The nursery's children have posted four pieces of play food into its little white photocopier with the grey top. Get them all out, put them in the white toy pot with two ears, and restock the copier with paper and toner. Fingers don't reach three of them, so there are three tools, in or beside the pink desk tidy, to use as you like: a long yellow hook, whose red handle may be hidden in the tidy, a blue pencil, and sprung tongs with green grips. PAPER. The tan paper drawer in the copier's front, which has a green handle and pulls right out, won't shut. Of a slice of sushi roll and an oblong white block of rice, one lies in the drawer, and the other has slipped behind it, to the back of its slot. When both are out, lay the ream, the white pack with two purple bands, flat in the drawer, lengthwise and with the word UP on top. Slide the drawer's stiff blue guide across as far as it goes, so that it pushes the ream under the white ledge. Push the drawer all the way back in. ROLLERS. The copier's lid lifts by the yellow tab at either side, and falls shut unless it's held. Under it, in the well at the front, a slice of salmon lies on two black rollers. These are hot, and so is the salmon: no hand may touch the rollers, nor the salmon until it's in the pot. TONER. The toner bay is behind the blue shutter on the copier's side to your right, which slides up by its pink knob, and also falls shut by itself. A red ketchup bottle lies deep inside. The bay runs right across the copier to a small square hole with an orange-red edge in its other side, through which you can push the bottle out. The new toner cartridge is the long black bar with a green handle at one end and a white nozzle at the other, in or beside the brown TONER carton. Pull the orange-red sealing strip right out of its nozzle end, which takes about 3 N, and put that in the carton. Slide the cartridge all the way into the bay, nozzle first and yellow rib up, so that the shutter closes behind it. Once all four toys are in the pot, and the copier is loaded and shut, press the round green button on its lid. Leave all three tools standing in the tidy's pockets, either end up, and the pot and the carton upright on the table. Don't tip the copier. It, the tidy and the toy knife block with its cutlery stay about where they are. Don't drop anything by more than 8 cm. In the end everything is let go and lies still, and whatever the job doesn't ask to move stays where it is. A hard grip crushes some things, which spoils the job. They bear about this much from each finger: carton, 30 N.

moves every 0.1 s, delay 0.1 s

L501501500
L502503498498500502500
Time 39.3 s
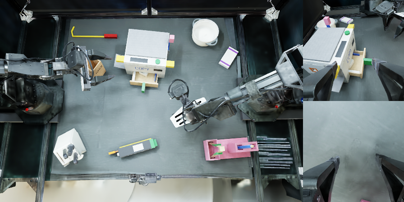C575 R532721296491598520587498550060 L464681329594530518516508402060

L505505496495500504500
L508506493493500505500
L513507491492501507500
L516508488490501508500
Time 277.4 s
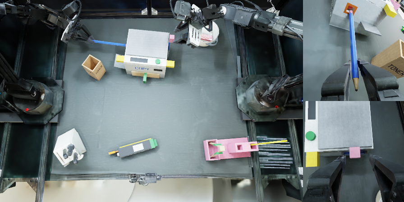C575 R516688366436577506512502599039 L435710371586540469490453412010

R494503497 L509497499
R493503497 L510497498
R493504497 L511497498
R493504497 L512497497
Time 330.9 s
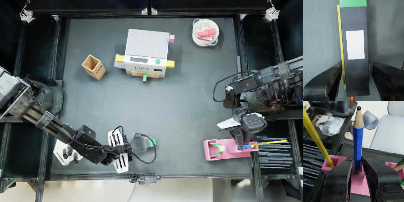C575 R579697255527542413404502471010 L475722258535593512529502404040

R501500500500499500515 L504464496498500498490
R501500500500499500511 L504474496
L503484497
L503490496
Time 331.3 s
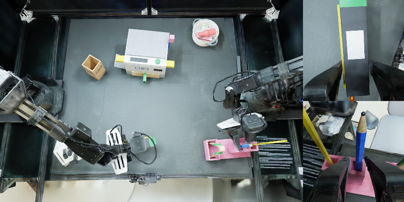C575 R579697255527542413404502471023 L475714258535593511529501404040

L504491497499500497490
L505492496499500497490
L505492497499500497490
R498497507 L503494497
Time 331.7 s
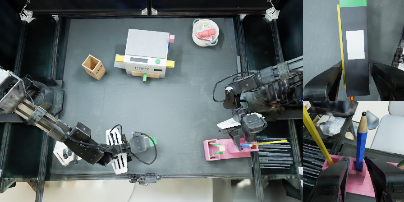C575 R579697255528542413404503471023 L476713258535593512529501404040

R496495514 L502496497
R494495513 L501497498
R493494513500502501514 L500499499
R494494513500501501514
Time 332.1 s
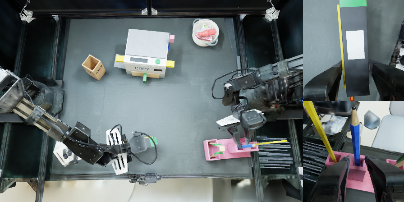C575 R579696258529541414405503469026 L477712258537592511529500404040

R493494514500502500508
R494496510
R495496508500502500521
R496496508500501501521
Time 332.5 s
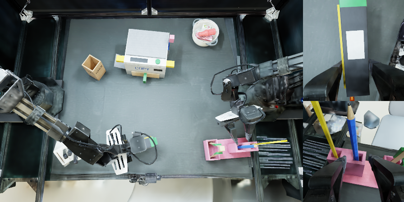C575 R578695262529541414405503469041 L477711258537592511529500404040

R495496508501502501512
R495496507
R496496507
R495496507
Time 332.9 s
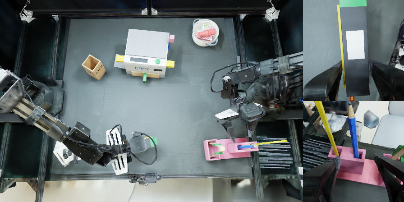C575 R577694264529541414405503469057 L477711258537592511529500404040

R495496507
R496497505
R496498504
R497499502
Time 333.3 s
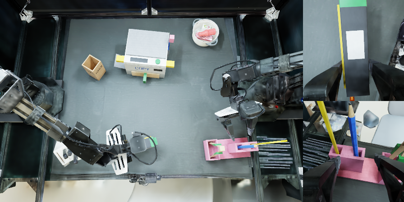C575 R577693265529541414405502469057 L477711258537592511529500404040

R497499502
R497499502
R497499502
R497499502
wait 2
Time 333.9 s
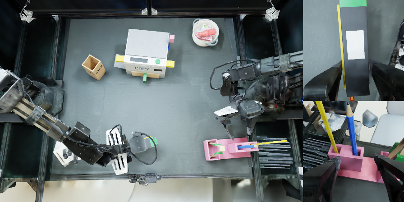C575 R576693266528542413404502471057 L477711258537592511529500404040

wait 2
R494497506497505498500 L503492512504503503490
R489494513495510497500 L506483524509505505490
R486494516494512497500 L509479528510505505490
R486494516494513496500 L512476533510504505490
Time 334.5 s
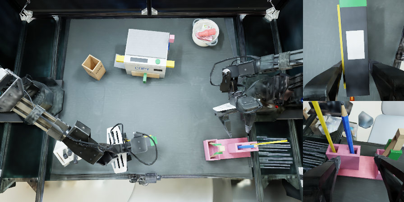C575 R573692269522539410403504478057 L476709261534593515523507403040

R487494516493514496500 L513475535511505505490
R488494515494513496500 L512476532510504505490
R488494515494513496500 L512475533510504505490
R488494515493514495500 L513474534511505505490
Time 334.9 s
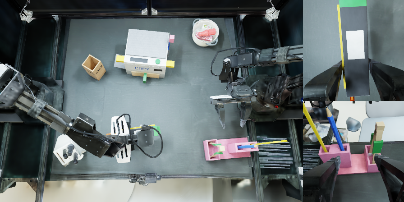C575 R567689275508532406400506494057 L479702272528593525514522403040

R489495514493513495500 L512476533510504505490
R488495515493514495500 L512476534511504505490
R488494515493514495500 L513475536511505505490
R489495514493513495500 L512478533511504505490
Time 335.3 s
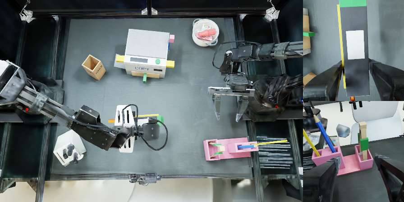C575 R562687281493526404401510510057 L481694283524591535505535406040

R488495514493513495500 L512479533511504505490
R487494515492514495500 L512478535512505506490
R487494515493514496500 L511482533511505506490
R487494515493514496500 L511481535512504506490
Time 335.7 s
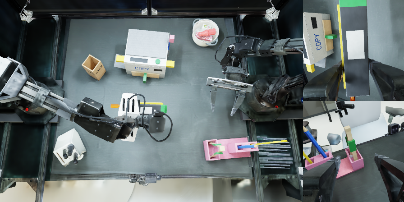C575 R556684287478520404405516525057 L484685294521587545494547412040

R487494516493514496500 L512480536513505506490
R488495514493513496500 L512481534512504505490
R488495515493514496500 L512480535511504505490
R487494516493514495500 L512479536512504506490
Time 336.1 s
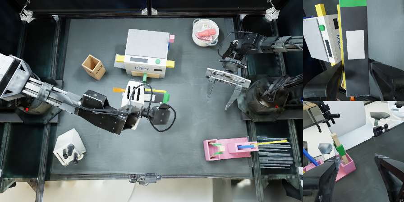C575 R551682293463515408411522539057 L486678305519581555483558420040

R487495515493513496500 L511482534512504506490
R486495515493514496500 L511481535512504505490
R486495516493515496500 L511479536512505506490
R487496516494514496500 L510480535511504505490
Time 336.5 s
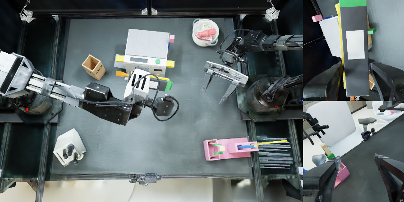C575 R546679299449510414419530551057 L489670316518574564472567431040

R485494518493516496500 L507489524507501503490
R482493521492518495500 L505496512504499501490
R480492525492520495500 L504500506
R480492526492521495500 L503501503
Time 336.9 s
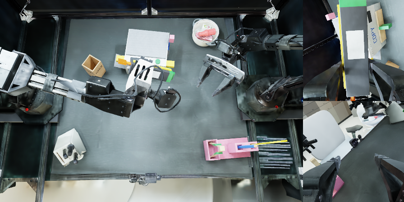C575 R539677307434507425433540563057 L490666323517570569468570437040

R480491526492521495500 L503501503
R479491526492521496500 L502502503
R487495516495514498500 L502502503
R488496514496512497500 L501500503
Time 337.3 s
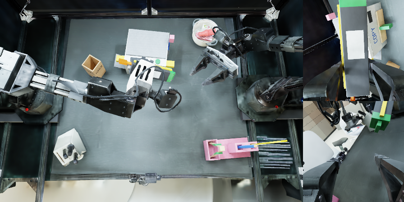C575 R532674317418505443452550573057 L491666323517570570468571437040

R488496514495512497500 L500500503
R488496512495512497500
R492497507497507498500
R493498505498506498500
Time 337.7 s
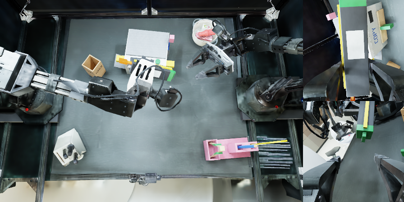C575 R528672322411505455465555576057 L491666323517570570468571437040

R494498504498506498500
R493498504498505499500
R494499503498504499500
R495500503498504499500
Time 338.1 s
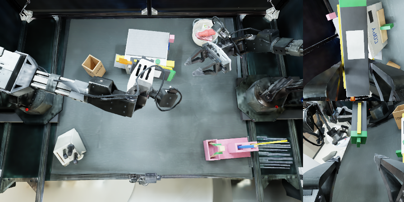C575 R526671325408506461472558576057 L491666323517570570468571437040

R495499502499504499500
R495498502499503499500
R496499501499503499500
R496499502
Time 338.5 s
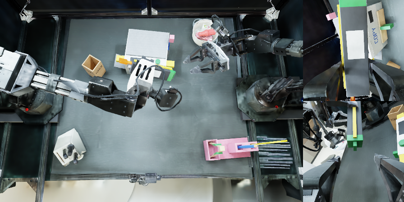C575 R525671327406507466477560576057 L491666323517570570468571437040

R497499500
R498499499
R498499498
R498499498
R498499498
R498500498
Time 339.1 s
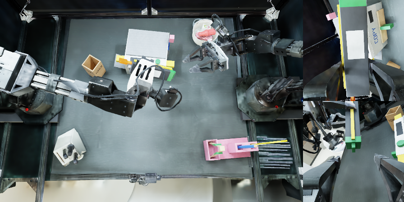C575 R524671328406507468478561576057 L491666323517570570468571437040

R498499499
hold
hold
hold
